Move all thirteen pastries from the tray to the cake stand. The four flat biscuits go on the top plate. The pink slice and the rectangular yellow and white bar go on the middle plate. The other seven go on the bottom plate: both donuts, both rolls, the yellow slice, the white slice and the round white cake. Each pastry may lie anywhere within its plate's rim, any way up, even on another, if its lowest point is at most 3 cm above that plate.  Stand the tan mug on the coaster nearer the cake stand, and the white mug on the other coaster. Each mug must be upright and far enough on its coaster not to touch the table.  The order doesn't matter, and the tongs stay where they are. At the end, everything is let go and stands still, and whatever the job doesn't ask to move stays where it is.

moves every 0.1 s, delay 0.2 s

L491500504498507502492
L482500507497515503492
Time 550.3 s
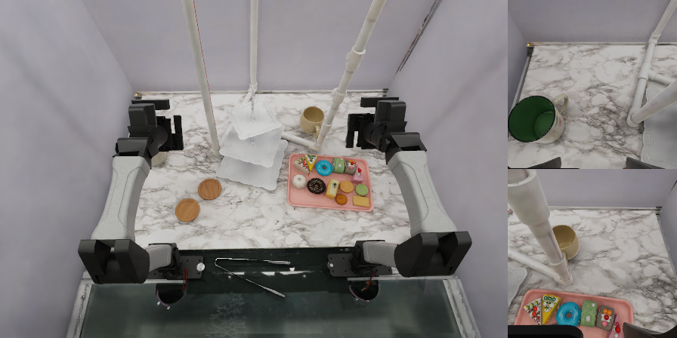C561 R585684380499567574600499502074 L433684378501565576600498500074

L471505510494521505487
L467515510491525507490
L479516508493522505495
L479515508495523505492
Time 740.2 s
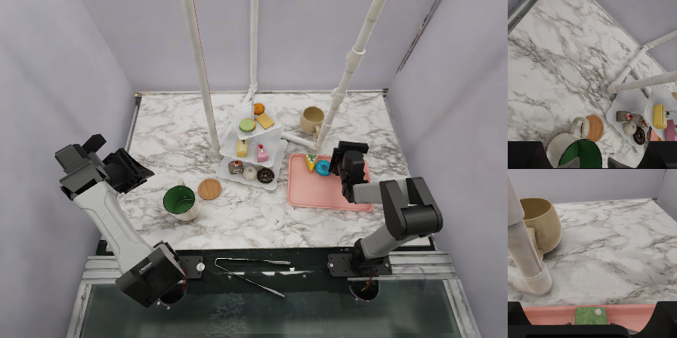C561 R584732389512544589599499487043 L423682346522569569576444532032

R499474500503500500490
R499469495501500500495
R499466491500500500490
R498471495502500500495
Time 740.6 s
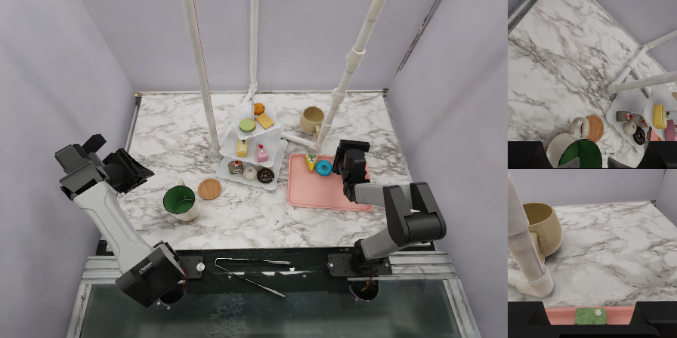C561 R584729388512545589599499487027 L423682346522569569576444532032

R498477501504500501490
R498488502503500501495
R499494499501500500495
R499494499502500500495
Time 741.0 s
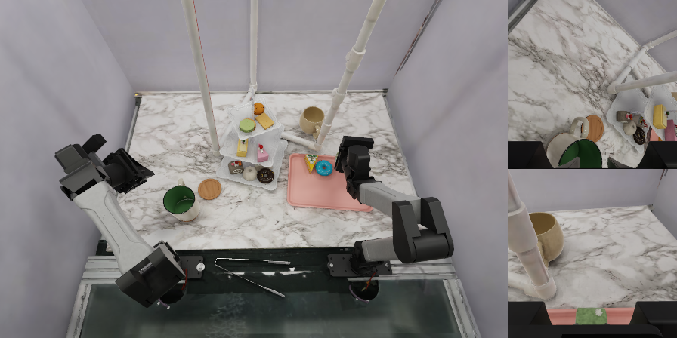C561 R584723387512545589599499487026 L423682346522569569576444532032

R499494499502500501505
R499494499
R499497499
hold
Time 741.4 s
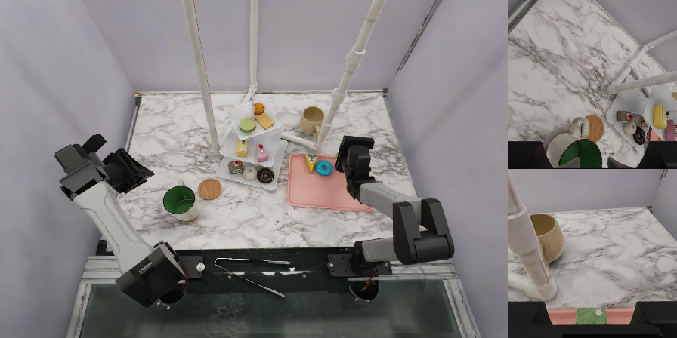C561 R584721387512544589599499487026 L423682346522569569576444532032

R499502499
R499502499
R499502499
R499502499
R499502499
R499502499
R499502499
R499501499
R499501499
R500501499
hold
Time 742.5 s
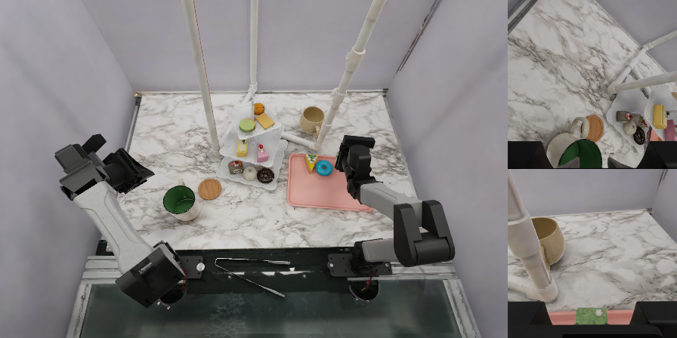C561 R584721387512543589599500487026 L423682346522569569576444532032

hold
R490498500497493499500
R479496501494485499500
R469490505493479500500
R463481512496474500500
R461481513498472501500
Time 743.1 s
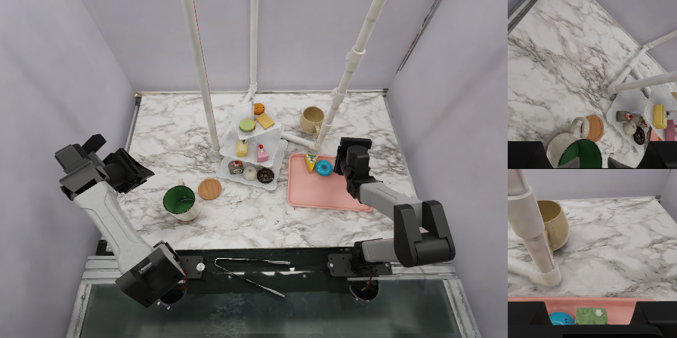C561 R581724384506552585600499493026 L423682346522569569576444532032

R461486510498471501500
R461492507497470501500
R461495506497470501500
R460495505499469502500
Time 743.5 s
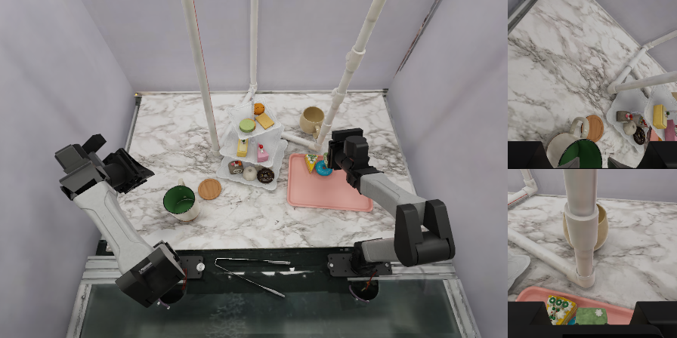C561 R571719386484556581598501518026 L423682346522569569576444532032

R460495505500469503500
R460496505502469505500
R461497505503469506500
R462499504505470507500
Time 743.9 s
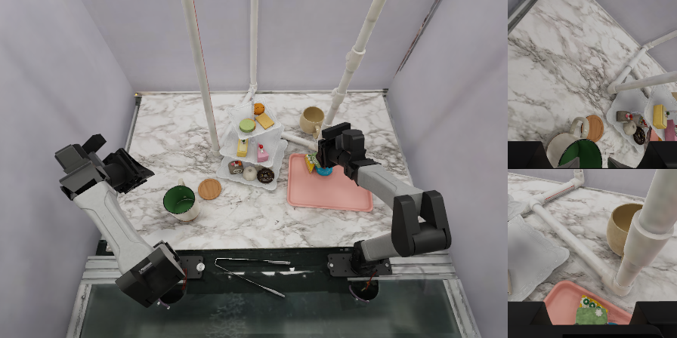C561 R560719387461558571589506545026 L423682346522569569576444532032

R462498505507470508500
R462498504508471509500
R463499504509472510500
R464502501509474511500
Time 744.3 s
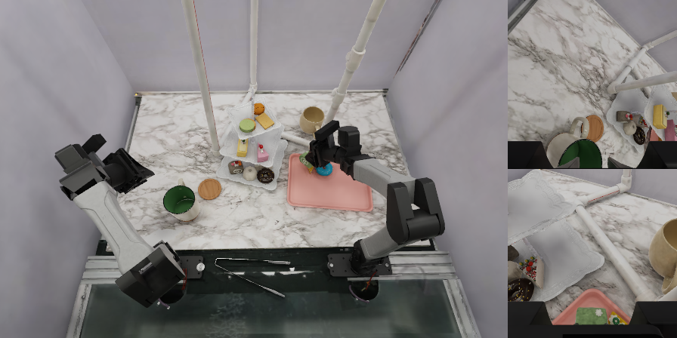C561 R549720387439553559573511567026 L423682346522569569576444532032

R466506498508475511500
R467511493506477512500
R469516490504479513500
R469517492505481513500
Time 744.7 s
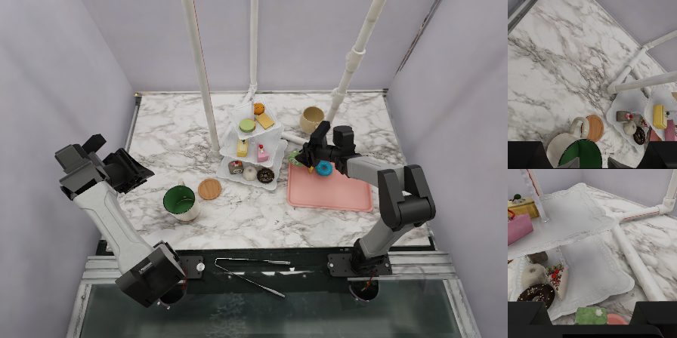C561 R539721388421540546554511584026 L423682346522569569576444532032

R470520492505483513500
R471521499504489509500
R475522503501494505500
R479519509500498502500
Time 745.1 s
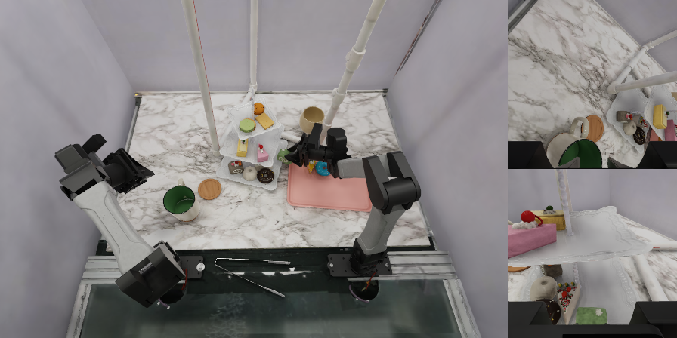C561 R529723391409522535537503593026 L423682346522569569576444532032

R485511513501500501500
R486508514502501501500
R487511511
R489513510501502500500
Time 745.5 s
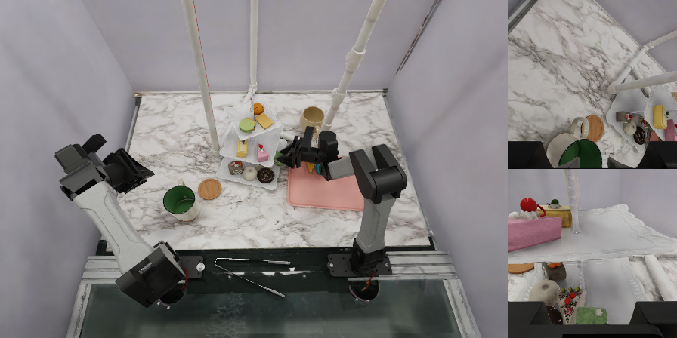C561 R522726391407518531532503595026 L423682346522569569576444532032

R491513510
R493513510
R495511510
R497506509501502499500
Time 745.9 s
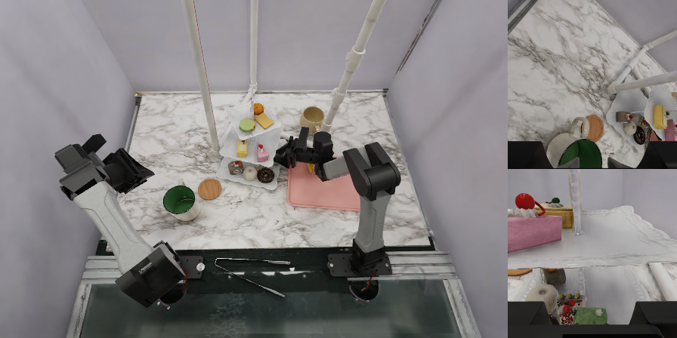C561 R518728392406516530531501595026 L423682346522569569576444532032

R499502509
R499501509
R500502508
R500502508
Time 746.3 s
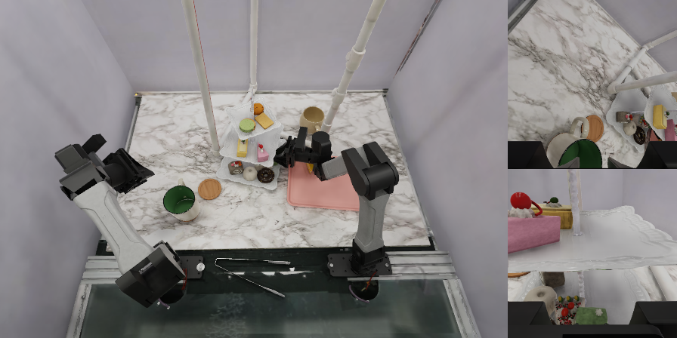C561 R517728393406516530531501595026 L423682346522569569576444532032

R500502508
R500502508
R500502508
R500502507
R500504504
R500505501
